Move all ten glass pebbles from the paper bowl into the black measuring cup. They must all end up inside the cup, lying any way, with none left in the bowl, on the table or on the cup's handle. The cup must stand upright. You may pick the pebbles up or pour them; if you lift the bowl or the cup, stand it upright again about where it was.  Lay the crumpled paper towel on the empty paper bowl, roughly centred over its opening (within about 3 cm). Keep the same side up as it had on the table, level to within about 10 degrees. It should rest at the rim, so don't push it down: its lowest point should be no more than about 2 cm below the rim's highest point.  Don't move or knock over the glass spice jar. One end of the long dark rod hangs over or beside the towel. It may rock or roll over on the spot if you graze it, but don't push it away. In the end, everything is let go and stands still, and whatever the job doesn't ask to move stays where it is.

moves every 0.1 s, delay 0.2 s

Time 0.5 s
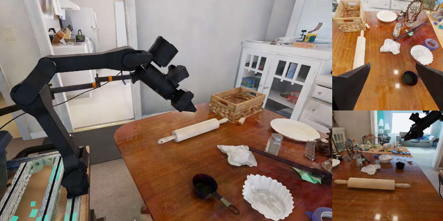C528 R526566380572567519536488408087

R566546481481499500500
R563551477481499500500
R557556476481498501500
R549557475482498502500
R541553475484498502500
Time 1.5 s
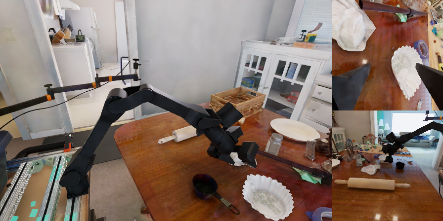C528 R571613360568572486543445429087

hold
hold
hold
R503504498500500500460
R506509496500500500460
R507512495500501500460
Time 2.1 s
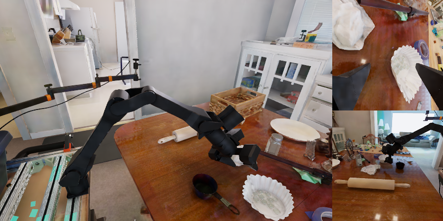C528 R571613360569571486543444429071

R507512494500501500478
R507512495
R507512495
R507512495
R507511494
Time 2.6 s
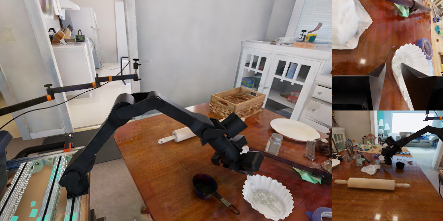C528 R575619357568571485542444428028

R507512495
R505508496
R503503497499500500472
R501501500500499500472
R500501500500500500487
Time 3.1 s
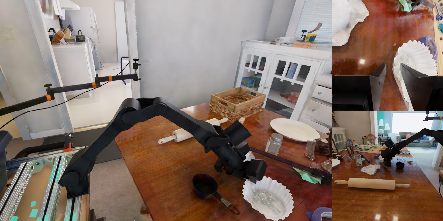C528 R577624355568571485542444428013

R499501500500500500495
R500500499500500500495
R500501499500500500495
R500493500
R499489500
R499480500
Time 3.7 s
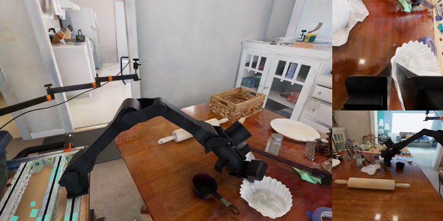C528 R577624355568571485543444429005

R500471499
R500467501
R500467500
R500479500
R500492500
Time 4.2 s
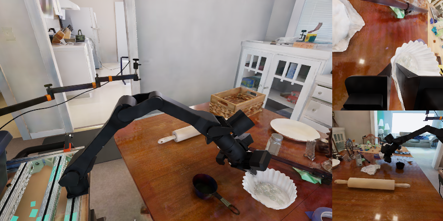C528 R577611355568572485543444429005

hold
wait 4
R499498502501501499495
R494494508506502497495
R487489514511504495495
R480483521517505493495
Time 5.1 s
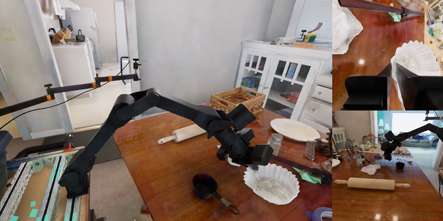C528 R576609355569571486541445427005

R474481525521506492495
R468480527525507492495
R463481527527507493495
R460482527528506493495
R460487525526505494495
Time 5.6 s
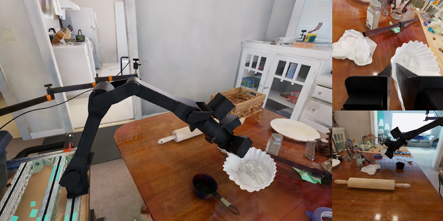C528 R563598368578563502525472407005

R462490521524504496495
R466492517521503497495
R473494512516502498495
R483498506510501500495
R493499501504501500495
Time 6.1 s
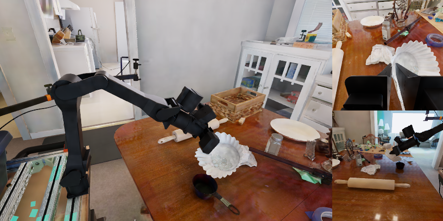C528 R546592378583553519517508402005

hold
hold
hold
hold
R500500495504502497495
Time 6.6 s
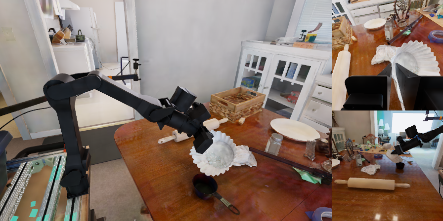C528 R544592378583552521517512402005

R500500491509504494495
R500499488511505492495
R498496488512505492495
R496494489512504492495
R496494489512504493495
R496495488512504492495
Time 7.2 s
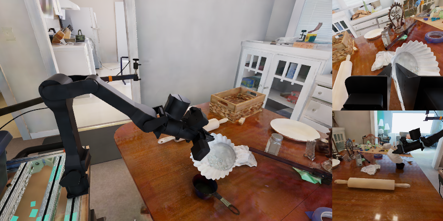C528 R543591373590538521511527404005

R495495488512504492495
R494495488511504492495
R494493488511504492495
R496496494507502495495
R495497493507502495495
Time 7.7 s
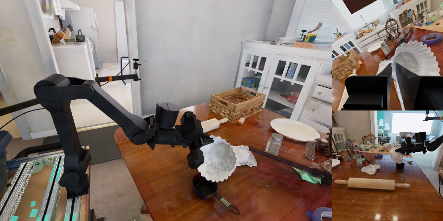C528 R541588367596521520509544411005

R493497490508503493495
R495498492507502495495
R495498492507503494495
R493498491508503493495
R495499493507502495495
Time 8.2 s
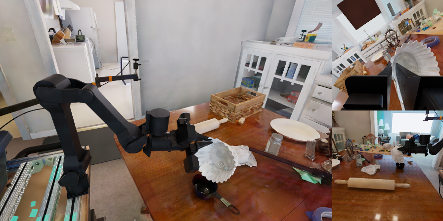C528 R538586363598509517510553416005

R495498492506503494495
R492500491508504493495
R493501493507503495495
R494501493507502494495
R492501491507503492495
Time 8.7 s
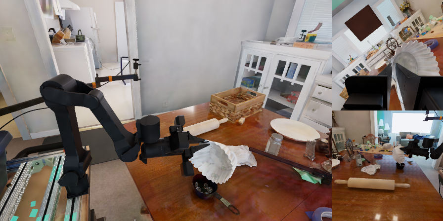C528 R535584358599496512512564424005

R493500493506503494495
R494501493506503495495
R493503492507503494495
R494502495505502496495
R506494499498501500495
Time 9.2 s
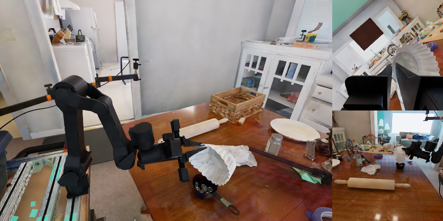C528 R531585354599484506515570430005

R516486501492501504495
R521480500490502505495
R521481499490502506495
R512489500494501504495
R503497501
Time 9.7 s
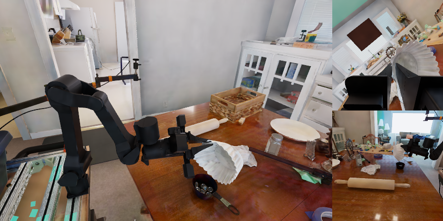C528 R538578354599490505510563423005

hold
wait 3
R502501500
R506503501497501502495
R513506500494502504495
R519510500490502507495
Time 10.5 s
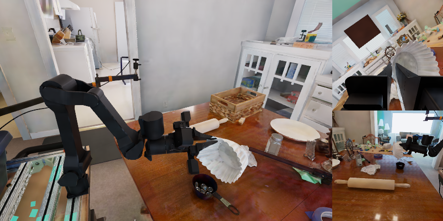C528 R540578354600492504508561421005

R524513500487501508495
R528516499484501510495
R531518500481501512495
R532520500479500514495
R532524500478499515495
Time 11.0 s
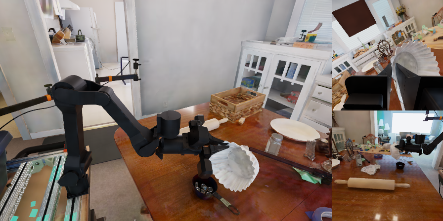C528 R552585354600508502499541409005

R532525499477497516495
R530525500475496516495
R528526500475495517495
R525526500475493517495
R522526499476491517495
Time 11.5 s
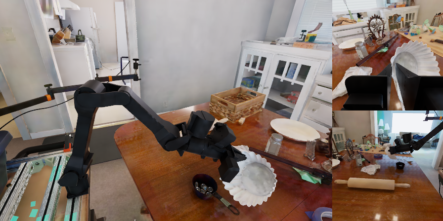C528 R567598354593535499499500400005

R519525499477490517495
R515526499477490517495
R511522501479489516495
R508521500481489515495
R505520500483489514495
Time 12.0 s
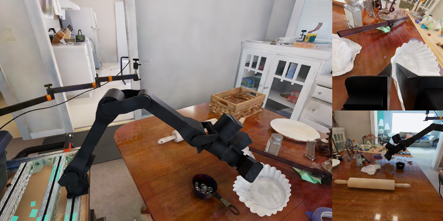C528 R576611354579561496523465409005

R504517500485489513495
R502514499488491511495
R501511499491493509495
R500509499493494506495
R500504500496496504495
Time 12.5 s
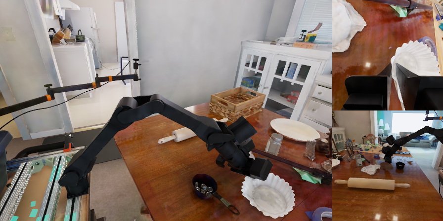C528 R577619354566575493546453425005

hold
hold
hold
hold
hold
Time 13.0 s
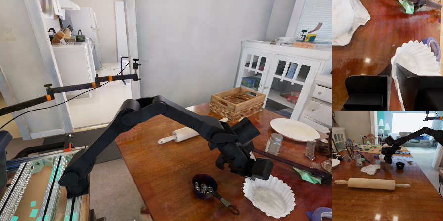C528 R577620354564577493550452428005

hold
R501505501
R500513501
R500512499
R500507500500500500525
R500502499500500500525
R500501500500500500521
hold
